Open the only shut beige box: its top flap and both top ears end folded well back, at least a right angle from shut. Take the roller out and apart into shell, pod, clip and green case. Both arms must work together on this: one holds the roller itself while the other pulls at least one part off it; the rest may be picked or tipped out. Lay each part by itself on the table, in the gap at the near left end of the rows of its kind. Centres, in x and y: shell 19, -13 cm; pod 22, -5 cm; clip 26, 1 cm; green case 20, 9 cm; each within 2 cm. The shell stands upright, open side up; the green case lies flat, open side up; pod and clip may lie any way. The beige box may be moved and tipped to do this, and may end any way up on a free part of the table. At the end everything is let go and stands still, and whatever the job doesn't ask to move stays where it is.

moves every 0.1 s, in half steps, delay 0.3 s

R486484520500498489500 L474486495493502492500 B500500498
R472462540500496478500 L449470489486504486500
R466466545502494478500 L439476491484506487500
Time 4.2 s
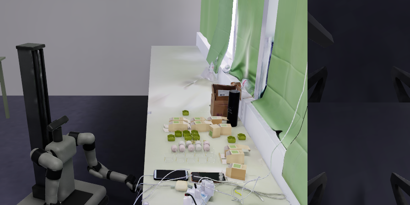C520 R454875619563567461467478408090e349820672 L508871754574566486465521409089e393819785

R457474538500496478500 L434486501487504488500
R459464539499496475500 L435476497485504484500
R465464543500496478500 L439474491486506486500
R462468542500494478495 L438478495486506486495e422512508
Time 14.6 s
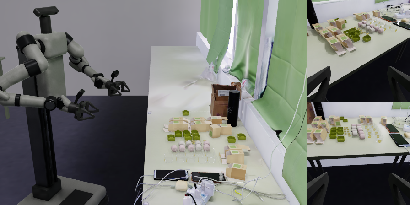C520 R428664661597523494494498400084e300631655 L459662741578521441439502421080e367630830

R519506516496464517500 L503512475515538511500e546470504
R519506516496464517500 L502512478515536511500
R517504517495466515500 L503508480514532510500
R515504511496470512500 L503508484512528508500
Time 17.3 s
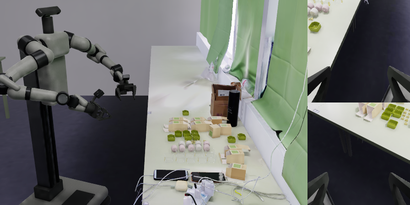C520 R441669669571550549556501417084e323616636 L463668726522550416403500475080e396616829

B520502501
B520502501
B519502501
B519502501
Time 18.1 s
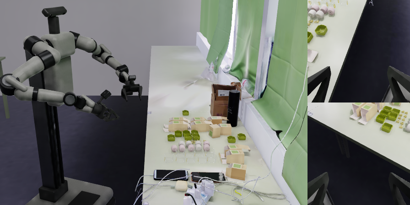C520 R451669666571550549557501418084e333616633 L473668724522550416403500475080e406616826

B520502502
B520502501
B519502501
B519502501
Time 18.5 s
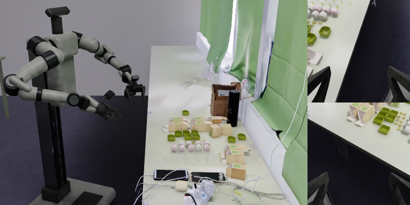C520 R456669665571550549557501418084e338616632 L477668722522550416403500474080e410616825

B519502501
B520502502
B520501502
B520501501
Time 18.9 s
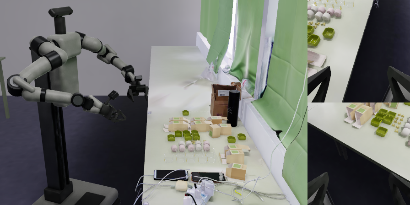C520 R460669664571550550557501418084e343616630 L482668721522550416403500474080e415616824

B520502501
B520502501
B519502501
B519502502
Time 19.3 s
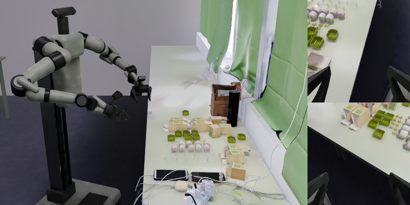C520 R465669662571550550557501418084e348616629 L487668720523550416403500474080e419616823

B519502502
B520502502
B520502501
B520502501
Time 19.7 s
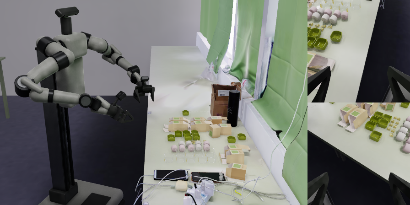C520 R470669661571550550557501418084e352616627 L492668719523550416404500474080e424616821

B520502501
B520502501
B519502502
B519502501
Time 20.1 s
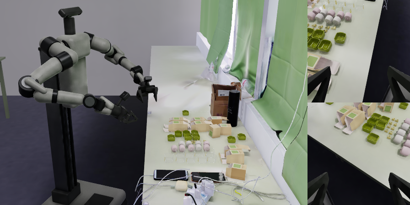C520 R475669660571550550558501418084e358616626 L496668718523550416404500473080e428616820

B519502501
B520501501
B520501501
B520501502
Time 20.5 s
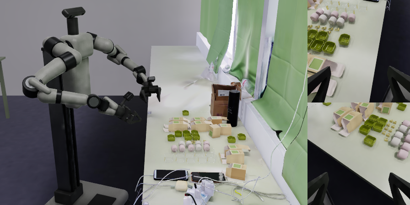C520 R479669659570550550558501418084e362616624 L501668717523550416404500473080e432616819

B520502502
B520502502
B520502501
B519502501
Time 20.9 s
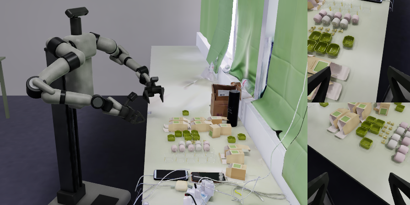C520 R485669658570550551558501419084e367616623 L506668716524550417404500473080e437616817

B519502501
B519502502
B520502502
B520502501
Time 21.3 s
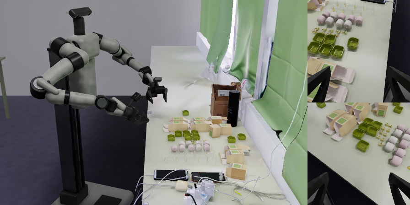C520 R490669657570550551558501419084e372616621 L511668715524550417404500473080e442616816

B520502501
B520502501
B519502501
B519502502
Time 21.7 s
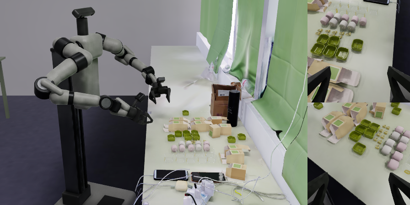C520 R495669656570550551558501419084e377616620 L515668714524550417404500472080e446616815

B519502502
B520502501
B520502501
B520502501
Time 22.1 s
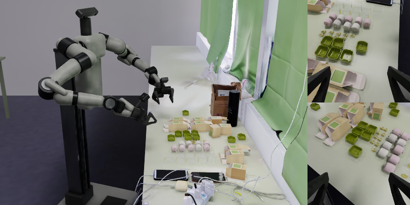C520 R499669655570550551559501419084e382616619 L519668713524550417404500472080e450616814

B520502502
B520502502
B520501501
B520501501
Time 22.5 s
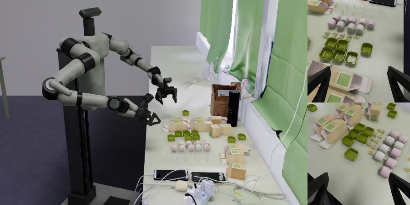C520 R504669654570550551559501419084e387616617 L524668712524550417404500472080e454616813

B519501501
B519502501
B519502502
B520502502
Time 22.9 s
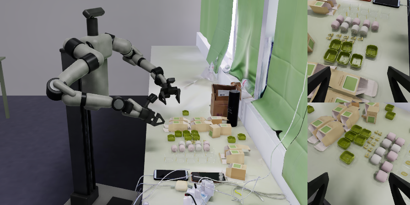C520 R510669652570550551559501419084e393616616 L530668710525550417404500472080e460616811

B520502501
B520502501
B520502501
B519502502
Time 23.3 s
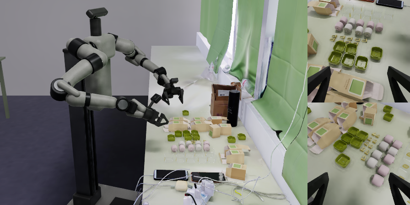C520 R514669651570550552559501419084e397616614 L534668710525550417404500471080e464616810

B519502502
B519502501
B520502501
B520502502
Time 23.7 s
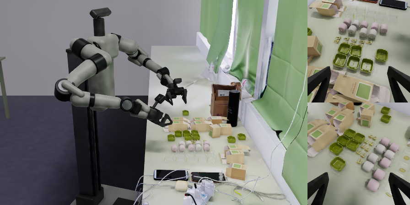C520 R519669650569550552559501420084e403616613 L539668709525550417404500471080e469616809

B520502502
B520502501
B520502501
B520502501
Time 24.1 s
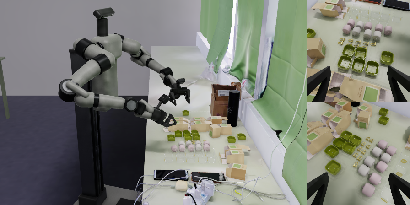C520 R524669650569550552560501420084e407616612 L543668708525550417404500471080e472616808

B515501501
B510501501
hold
hold
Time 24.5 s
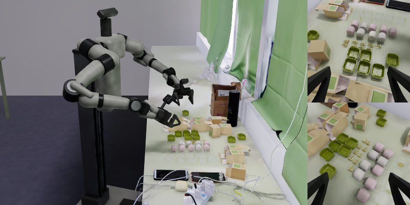C520 R529669649569550552560501420084e412616611 L548668707525550417404500471080e477616807

hold
hold
R504494501490486503500 L526506489515498506500
R509492501484472508500 L550516479529498512500
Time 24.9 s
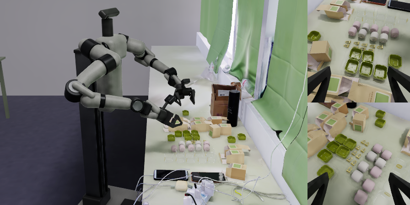C520 R531669648569550552560501420084e415616610 L550668706526550417404500471080e480616805

R514484498482468508500 L572502468532498508500
R516480497482470508500 L579490464531498505500
R515482499482470508500 L574498463532498508500
R515482501484468507500 L568504465533498510500
R516482499484468507500 L570498464532498508500
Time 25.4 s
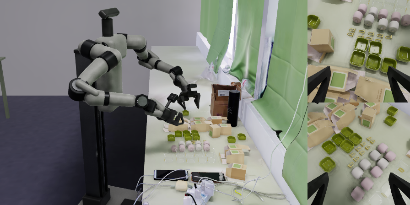C520 R532668648556559558574497432084e420614608 L558675704522568430405498469080e488620797

R515484499482468510500 L570496462532498508500
R515482501484472507500 L563498462530498507500
R515482501485476505500 L553496464525498506500
R511486501489480504500 L541496470521500506500
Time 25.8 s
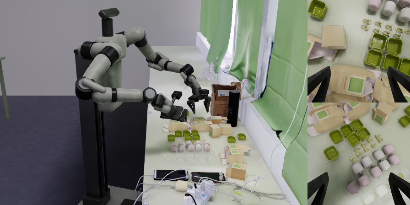C520 R533667649540568561586495449084e427612608 L569679700517583447406498467080e501620783

R507492502495488504500 L521492481509500503500
R505492503494490502500 L518494484509500501500
R503494503495486504500 L517502488512498504500
R505492503495486504500 L519502487512498504500
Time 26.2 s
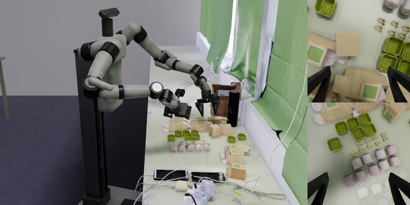C520 R536664648525577559594496466084e435611608 L580681695512593465406499465080e513613765

R507492502494490502500 L515492480507500502500
R504492505494490502500 L514494485507502502500
R501494504496490501500 L511498490507500502500
R505492503490482503500 L508496491
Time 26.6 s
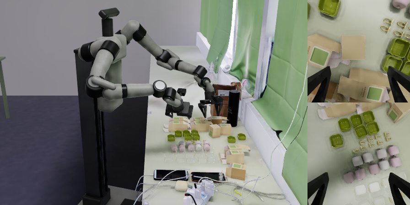C520 R536664648518580557596498473084e438610608 L584682693510595472407499464080e516610757

R507490502485474507500 L501492489
R512486504490478503500 L501494496
R509486503497490499500 L499496498
L499496498
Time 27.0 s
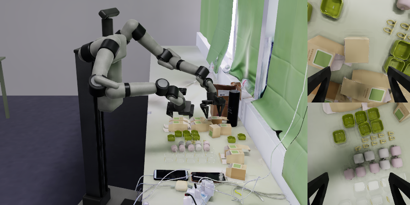C520 R536664648510584554599500483084e441609609 L586682692509596475407499463080e517608752

R497502503 L499496498
L499496498
R496502501 L499496498
L499496498
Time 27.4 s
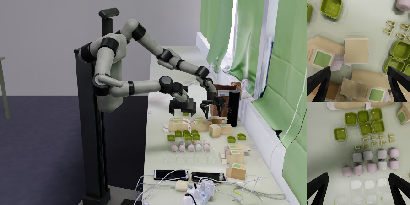C520 R538662648506585552599499489084e445609609 L586682692509596475407499464080e517608752

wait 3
L505522496501502502494
L509544495501502502494
L504536492
L501534489498500501495
L505532490497500499495
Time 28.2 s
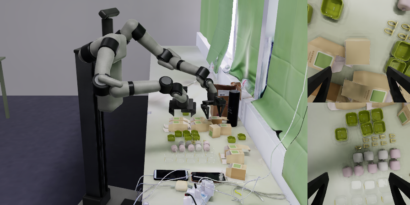C520 R538662649506585552599499490084e445609609 L587684692509597476407500464075e517608750

L504532492
L500532494
L502524493
L501518491
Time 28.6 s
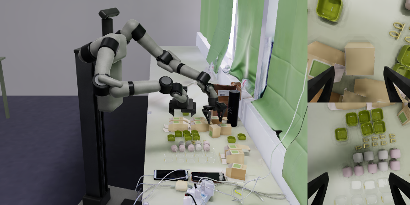C520 R538662649506585553599499490084e445609609 L588691691509597476406499465068e517610745

L500516494
L501516496500500500494
L501518496500500500494
L500518494500502500488
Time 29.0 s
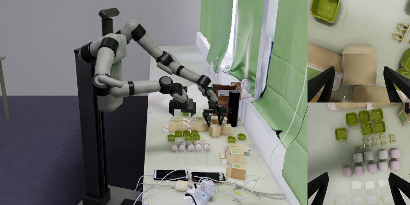C520 R538662649506585553599499490084e445609609 L588695690508597476406499465068e516611741

L498514492498502501489
L497508497498500501488
L497504499498500501488
L498504501498500501488
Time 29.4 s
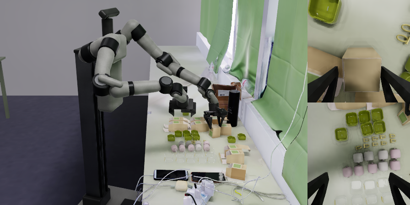C520 R538662649506585553599499490084e445609609 L589698689509597476406500465055e516611738

L498504501498500501488
L498504501498500501494
L498504501501500502494
L498502501501500502494
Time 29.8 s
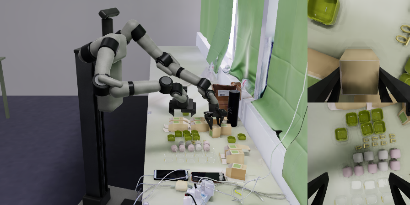C520 R538662649506585553599499490084e445609609 L588698689509597476406500465047e516611737

L496502501500500500504
hold
hold
L499500504
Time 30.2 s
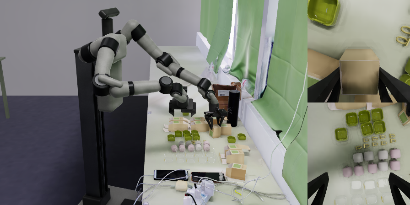C520 R538662649506585553599499490084e445609609 L589698688509596475406500465047e516611737

L499500504
L499500504
R496502506506500492500 L499470503
R489506512511500484500 L499440503
R485508511517502480500 L507418502
R492502507510502486500 L516432499
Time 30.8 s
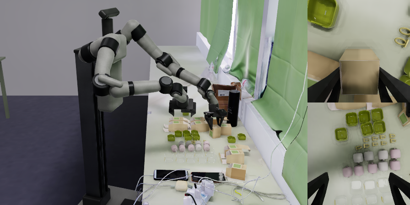C520 R538662649506585553600499490084e444609609 L588698688508596475406499465047e516611738

R490506509513502481500 L501436497491500499500
R487502519520500470500 L475436495483500506500
R477512520524500469500 L454450500473500507500
R475518519524502471500 L443470506467500509500
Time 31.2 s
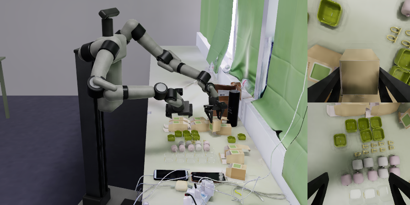C520 R536664651515578561599489490084e438612609 L587687688508596474407498465047e517609746

R477512520525502469500 L432490512466498513500
R477510520525502469500 L431494514466498513500
R479514519524502469500 L432486503463500510500
R480516515524502469500 L432484499463500510500
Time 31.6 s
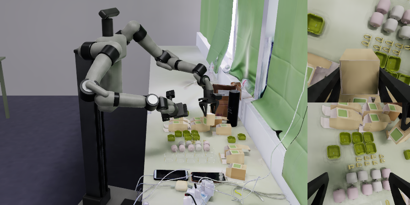C520 R532666656530562572594469487084e429616610 L577678686501589454407484467047e514613761

R482512516525502469500 L430486500463498510500
R483510518525502469500 L430484500463498510500
R483510518525504467500 L428484498461500511500
R485508520525504467500 L426486499462500512500
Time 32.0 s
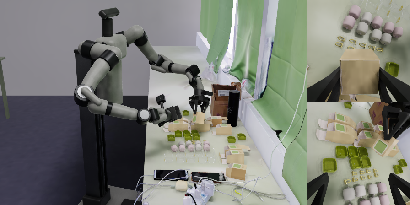C520 R527669660541541582585452481084e423624614 L563676687494574433410468472047e504622775

R485508520527504468500 L426484499462500512500
R487506517527502468500 L423482496462502512500
R488504514524502469500 L431482495465502509500
R494500513519504475500 L442484496471500507500
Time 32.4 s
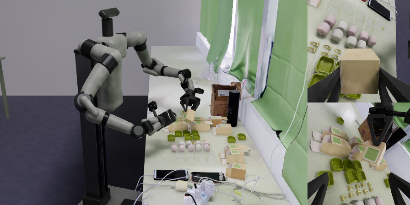C520 R522672664547516587573438472084e421635622 L549673686490553416414454481047e492630785

R499496509516504478500 L453482497475500506500
R503496503510504486500 L472484497484502503500
R506496500506502492500 L478486497488502502500
R508488498504502492500 L482480495485500501500
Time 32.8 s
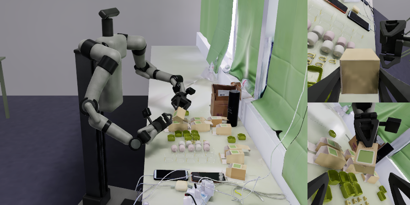C520 R518674668548494587561430462084e425643632 L537672686487532406418444492047e481634790

R507490496504502494500 L480480496485500501500
R504492499504502494500 L478486497488502502500
R504494499503502495500 L484484497489502499500
R506492498504502494500 L486480496489502499500
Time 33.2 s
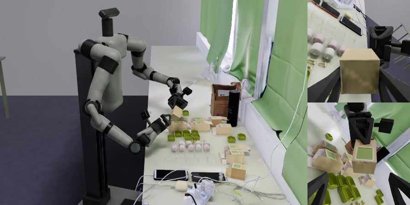C520 R517675669548488587557429459084e428646635 L532671686487523404419441497047e476636792

R506492498504502494500 L486482496489500499500
R505492496 L486482496489500499500
R506490500 L491486497493502498500
R506492498 L497486497
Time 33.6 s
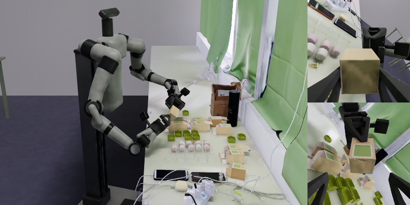C520 R517675669548485587555428457084e429646636 L529670686486517402421439500047e473637792

R506492498 L501486497
R505492496 L501486497
R505492496 L501486497
R504494499 L501488497
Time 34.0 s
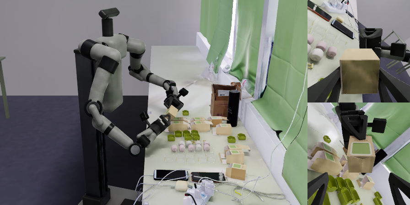C520 R517675669548484586555428457084e429647636 L527670686486514402422438502047e472637793

R504494499 L501492497
R503494497 L502494499
R503496497 L502494499
R501496497
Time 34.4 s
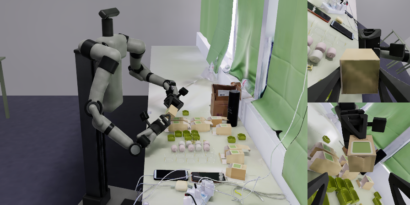C520 R517675669548484586554428456084e429647636 L527669686486514402421439503047e472637793

hold
hold
hold
R513494519500500500491
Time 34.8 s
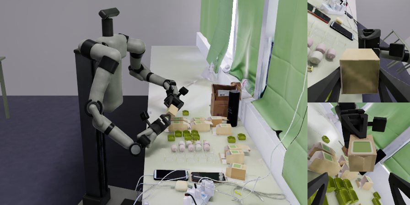C520 R517674669548483586554428456084e430647637 L527668686486514402421439503047e472637793

R523488539500500500491
R518488534500500500495
R513492534500498500496
R516496530
R519490534
R512492523
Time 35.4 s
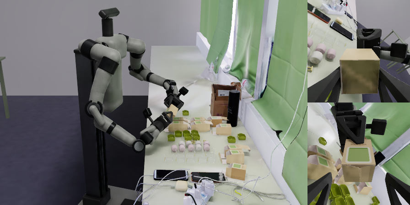C520 R521672674548483586553428456074e430649639 L527668686486514402421439503047e472637793

R506498519500500500495
R506500519500500500495
R507496521
R508494518
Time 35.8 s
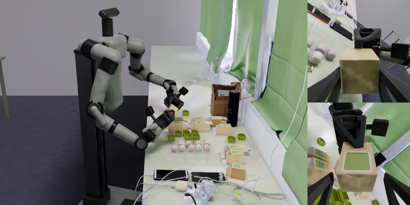C520 R524671678548483586553427456069e430650642 L527668686486514402420439503047e472637793

R507496516
R507496516
R506496519
R502498514
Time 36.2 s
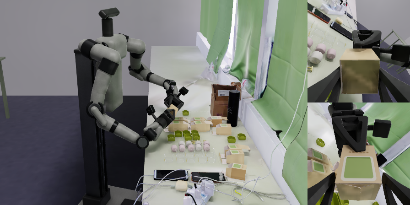C520 R525670681548483586553427456065e430651644 L527668686486514402420439503047e472637793

R501500508501498502460e503496495
R498502507499498503460
R499498504500498500460
R501500502498498501460
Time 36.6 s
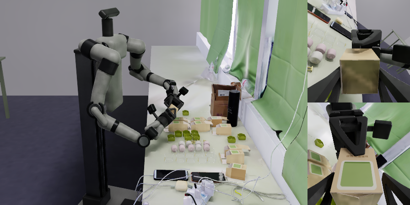C520 R527670683548483586552427456065e431651645 L527668686486514402420439503047e472637793

R501498502500498500460
R501498502500500500460
hold
hold
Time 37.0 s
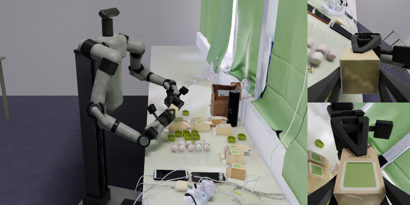C520 R527670683548483586553427456047e431651645 L528668686486514402420440503047e472637793

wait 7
L501498502508500499517
L502496506514502498517
L502490512525504494512
R500496500 L505488515535504491500
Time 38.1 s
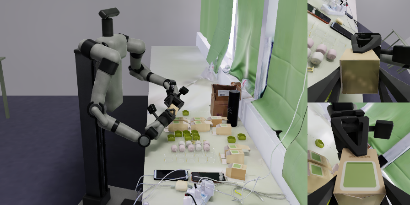C520 R527670684548483586553427456047e431651645 L528668686486514402420440503047e472637793

R500496500 L502486514536498488500
R500496500 L502486512532492488500
L493488504525484487500
L490492503523476486500e492488513
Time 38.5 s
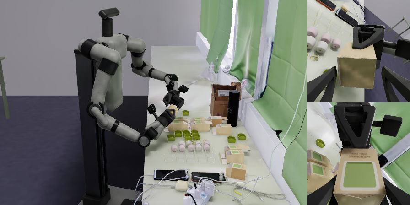C520 R527670684548484586553428456047e431651645 L527668688485534407418443492063e476632796

L487496500512484492500e495488510
L490502501504496499500
hold
hold
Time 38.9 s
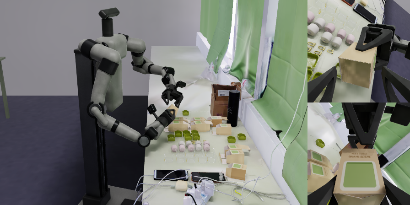C520 R527670684548484586553428456047e431651645 L527665689500550413415454473063e477630798

hold
L499506498
L498510494
L501506496
L504500492e513488500
